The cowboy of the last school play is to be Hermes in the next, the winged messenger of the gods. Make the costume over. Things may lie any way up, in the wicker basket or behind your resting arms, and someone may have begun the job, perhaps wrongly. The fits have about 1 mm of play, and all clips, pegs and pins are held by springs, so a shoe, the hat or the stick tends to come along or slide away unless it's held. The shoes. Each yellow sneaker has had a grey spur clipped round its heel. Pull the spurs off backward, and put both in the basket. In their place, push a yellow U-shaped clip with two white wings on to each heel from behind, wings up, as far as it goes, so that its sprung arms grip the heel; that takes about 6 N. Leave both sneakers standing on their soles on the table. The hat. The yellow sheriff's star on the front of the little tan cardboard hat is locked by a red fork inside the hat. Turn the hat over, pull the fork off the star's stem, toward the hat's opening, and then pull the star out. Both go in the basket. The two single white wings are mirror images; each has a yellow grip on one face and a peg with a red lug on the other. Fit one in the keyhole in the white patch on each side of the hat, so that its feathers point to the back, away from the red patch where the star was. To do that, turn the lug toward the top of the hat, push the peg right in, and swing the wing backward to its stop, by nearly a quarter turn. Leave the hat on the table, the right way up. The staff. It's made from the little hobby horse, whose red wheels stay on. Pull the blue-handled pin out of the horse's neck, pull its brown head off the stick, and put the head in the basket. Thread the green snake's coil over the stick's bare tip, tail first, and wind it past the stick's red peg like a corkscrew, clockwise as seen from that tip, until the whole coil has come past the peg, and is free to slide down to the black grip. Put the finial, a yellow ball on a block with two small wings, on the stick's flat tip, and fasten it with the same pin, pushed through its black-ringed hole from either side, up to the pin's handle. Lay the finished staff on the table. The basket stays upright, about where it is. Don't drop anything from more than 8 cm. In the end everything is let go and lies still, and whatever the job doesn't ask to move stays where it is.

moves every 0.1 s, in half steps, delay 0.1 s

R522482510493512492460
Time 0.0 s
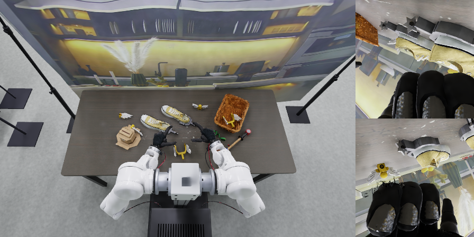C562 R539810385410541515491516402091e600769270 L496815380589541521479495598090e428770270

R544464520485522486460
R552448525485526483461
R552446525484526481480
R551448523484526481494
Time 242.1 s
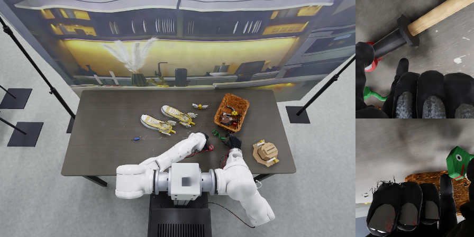C562 R593828383439561551437502423028e606762261 L555827369537581454497550586040e468774314

R490510511 L506516490
R494506506 L501510495
R494506506 L502510496
R492508507 L504512495
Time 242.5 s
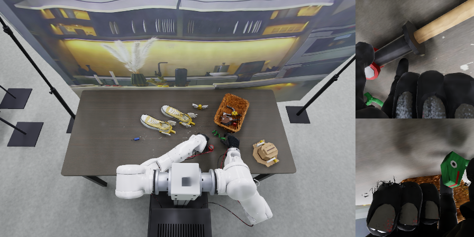C562 R591830385439561551437502423028e605764263 L556829368537581454497550586040e469774313

R496504505 L503508494
R498502501500500500489 L501504497502500499486
R500500500500500500489 L500504500502500499486
R500500500500500500480 L497508499500500500466
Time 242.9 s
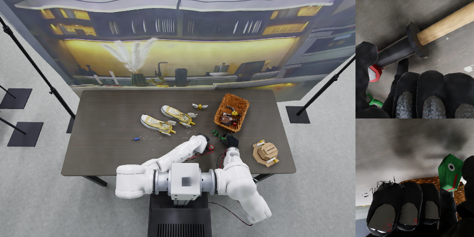C562 R590830385439561551437502423019e604765264 L557830367537581455497550587032e470774312

R500500500500500500485 L496512498500500500474
R500500500500500500495 L496510498498498501485
R500500500500500500495 L495510496498498501485
R500500500500500500495 L494510497498500501485
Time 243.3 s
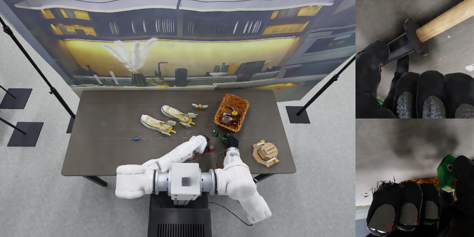C562 R590830385439561551437502423009e604765264 L557830367538581455497549587018e470774312

L494510497
L493510495
L493510495
L493510495
L493510495
L493510495
L493510495
L493510495
L493510495
L493510495
L493510495
R500462500 L491474496498500504490
R498426501 L489440497499502505490
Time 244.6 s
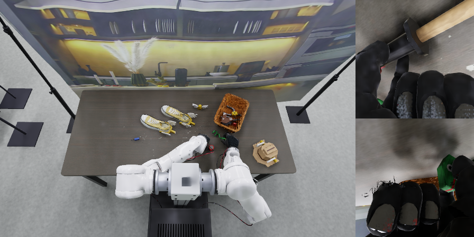C562 R590829385439561551437501423009e605764264 L557830367537581455497550587017e470774312

R494412506503494494495 L497434511507510505490
R491420508506488490495 L498450513511516507490
R489426509506488487495 L492466510509518511490
R494452506504492491495 L496476509506512506490
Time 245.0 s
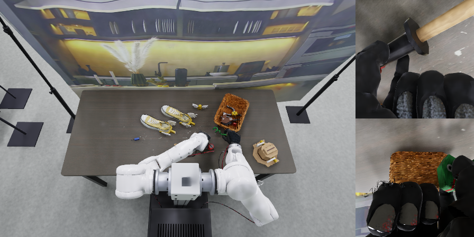C562 R589814387440563549441506420009e610759261 L555820367529584454501548588017e468773316

R491452505507490491495 L496478509507512508490
R490440506506488487495 L492480507506516510490
R485426511507486484495 L494476510509520511490
R488448507506490490495 L496482509507514508490
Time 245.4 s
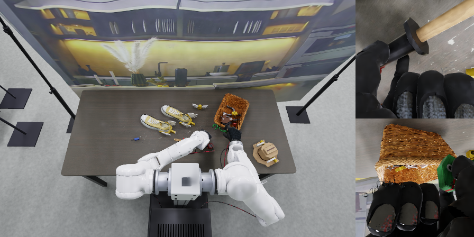C562 R587803388441565547448514416009e615755261 L554816368518587455508544589017e468771321

R486452508506486487495 L493480509508516509490
R484444512507480480495 L490474511510522513490
R485444514508484482495 L493474511508518509490
R480446514509482481495 L493474511509520511490
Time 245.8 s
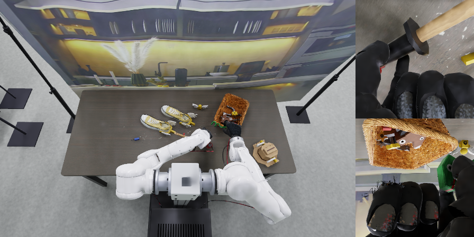C562 R584792390444570544459523412009e621750264 L553812370506590458517541590017e467768325

R475440517512476477495 L490472511512528516490
R485456514509484483495 L494478510509518511490
R486460515509484483495 L494480510508518509490
R480454517510478478495 L490480511511526515490
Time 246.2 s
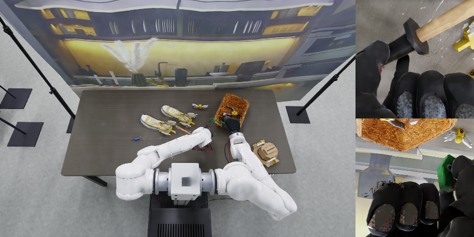C562 R580782393448574542475533409009e626745268 L551808371492593463527537589017e467765329

R474440522514474473495 L489478513513530518490
R475442521513474471495 L488480512513530518490
R475444521513474471495 L488486512513530518490
R474446522514474473495 L488490514513530518490
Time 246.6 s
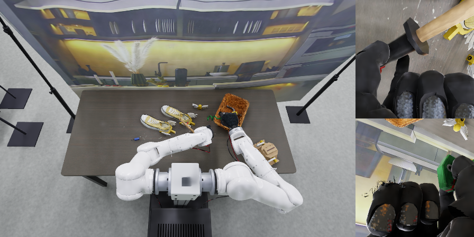C562 R575772397455580540499544410009e631739275 L549805373474593475541535584017e466762334

R474448522514474473495 L488494514513530518490
R473450521513474471495 L488498514513530518490
R475452521513474471495 L488502512513530518490e489476525
R475454521513474471495 L488506512513530518490e487476526
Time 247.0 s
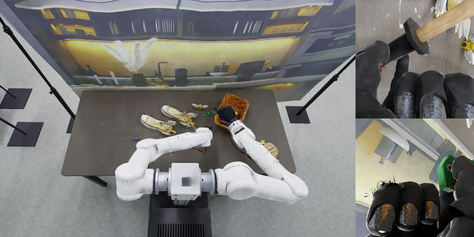C562 R569762401464584540525550417009e635733283 L547804376458590490555534576017e465759338

R476454523514474473495 L488510514513530518490
R476452523514474473495 L487514513513530518490
R476454523514476473495 L485516514513530518490
R475454524514476473495 L487518513513530518490
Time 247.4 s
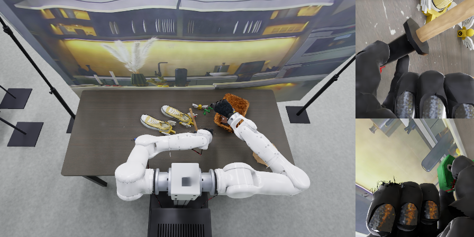C562 R564753405473587542550549429009e637729292 L544807378446584508566536566017e463755341

R472456523513474474495 L488518514513530518490
R473456525513474474495 L485518514514530520490
R475458524515474475495 L485518514514530520490
R475458524515476475495 L487518513511530519490
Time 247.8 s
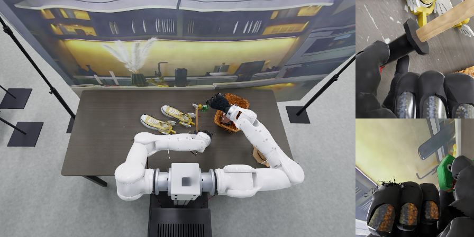C562 R559746409483588545572542445009e634732301 L542811380440575528575540553017e461753344

R473464525513476474495 L490510511507516512490
R472464523513474474495 L492502507505504504490
R472472523514474476495 L498498504
R472478523514474476495
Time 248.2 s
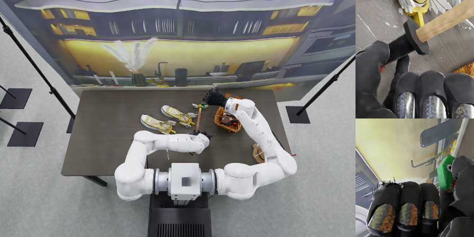C562 R553739413491586551588531464009e631734312 L541813381438569537577543547017e460751345

R472498523513474474495
R475510521512478477495
R482512513505486485495
R489514509503490489495
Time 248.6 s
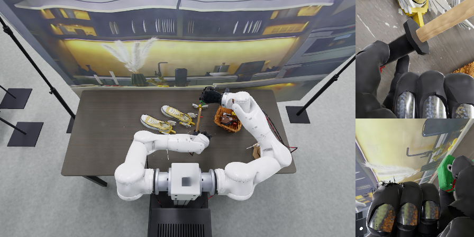C562 R548739417496582557597518481009e627733321 L541813381438569538577543547017e460751345

R491514508506492490495e500482512
R491516508505492493495e502482511
R494514506502492492495
R495514507502494492495
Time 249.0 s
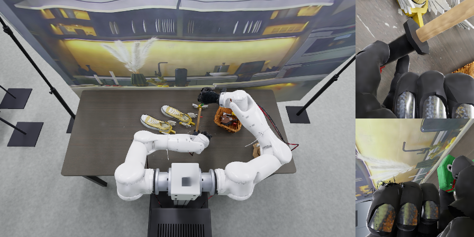C562 R546742419498580559599512488009e626731323 L541813381438569538577543547017e460751345

R491510505503494494495
R491512505503494494495
R495508503
R497502502
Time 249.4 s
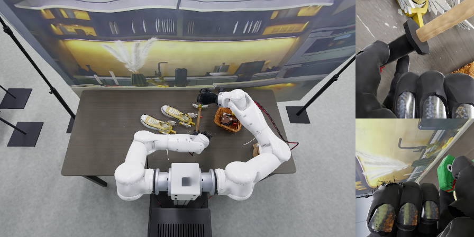C562 R545745420499580561599507492009e626730325 L541813381438569538577543547017e460751345

hold
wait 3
R501504497
R500508493
R503512489
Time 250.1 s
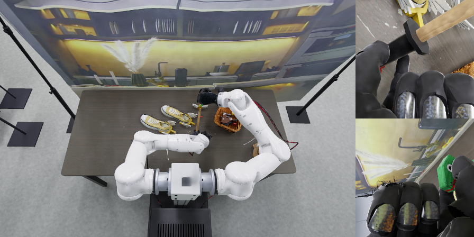C562 R545745419499579561600507493009e626730325 L541813381438569538577543547017e460751345

R502512487
R501510490
R499510491
R498510492
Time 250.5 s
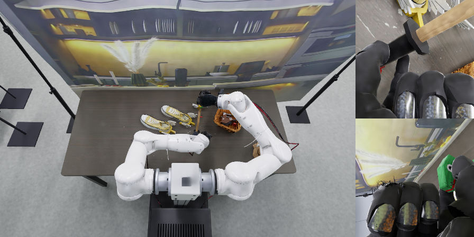C562 R545747417500579561600506493009e627730323 L541813381438569538577543547017e460751345

R499510491
R499512491
R500510493
R499510491
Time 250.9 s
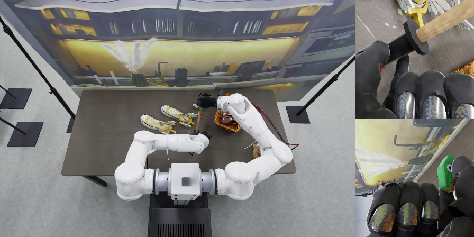C562 R545749416499579561600506493009e627731322 L541813381438569538577543547017e460751345

R499512491
R498512492
R499510491
R499512491
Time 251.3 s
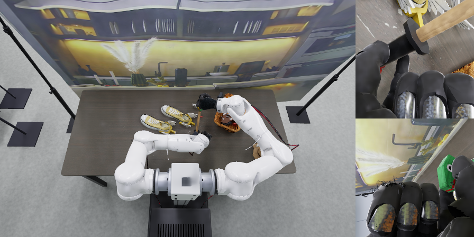C562 R545751415499579561600506492009e628731321 L541813381438569538577543547017e460751345

R499512491
R499512491
R499512491
R499512491
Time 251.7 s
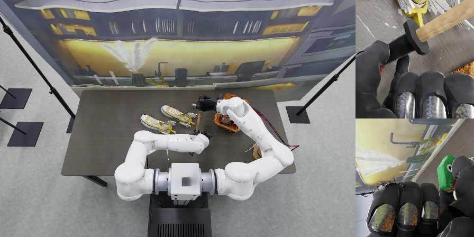C562 R545753413499579561599507492009e628732319 L541813381438569538577543547017e460751345

R498512489
R498514489
R498512492
R498512492
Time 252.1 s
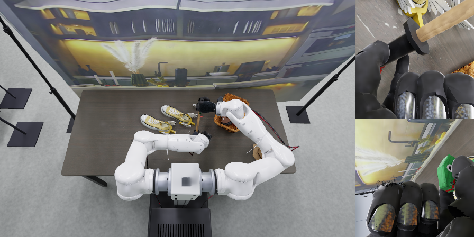C562 R544755412499579561599507492009e629732318 L541813381438569538577543547017e460751345

R499514491
R499514491
R499512491
R499512491
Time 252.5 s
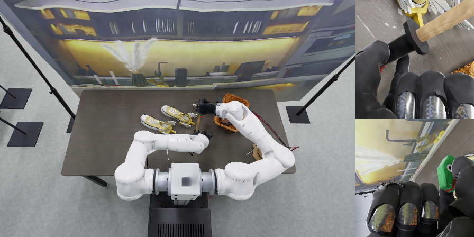C562 R544758410499579561599507492009e629732317 L541813381438569538577543547017e460751345

R499512491
R501508495
R501504497
hold
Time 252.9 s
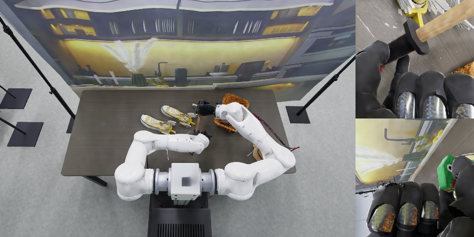C562 R544759409499579561599507492009e630732316 L541813381438569538577543547017e460751345

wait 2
R500502500503500501525
R500502500503500501525
R501502497500500500517
hold
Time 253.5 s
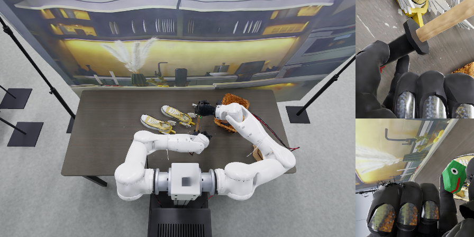C562 R544759409499579562599507493027e630732316 L541813381438569538577543547017e460751345

hold
hold
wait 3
R500476484
R500452465
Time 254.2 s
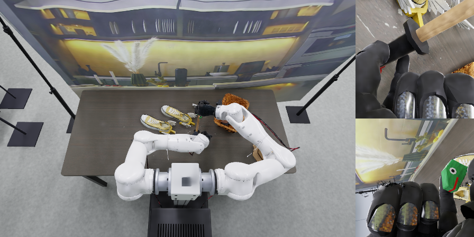C562 R544759408499579561599507492028e630732315 L541813381438569538577543547017e460751345

R501462474
R494462485498506501500 L472496507509498495490
R489454485492512502500 L443492513517496490490
R485444486495510503500 L433496512517494490490
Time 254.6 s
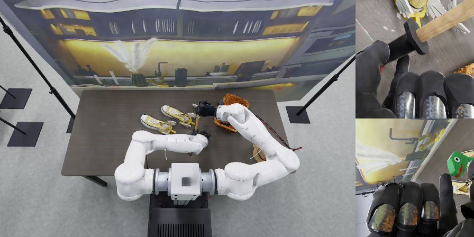C562 R544751403501581559599508489028e632729314 L537811383440569540578538550017e456751345

R481450499494514506540 L437496507517496490490
R477456511491520508540 L435494508519496489490
R476460514491518508530 L434496506517496490490
R477460516492518507513 L435496508517496490490
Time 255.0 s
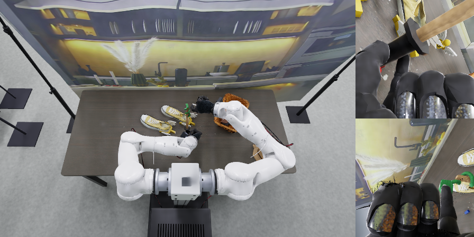C562 R540743403504585553596510476070e629731318 L524809386444567548578524558017e441750343

R476462519491520508506e477492544 L433496509519496489490
R475464517491518508500e482482541 L435498508517496490490
R474466520490522506500 L464502498509498495490
R468466521484528509500 L490504494
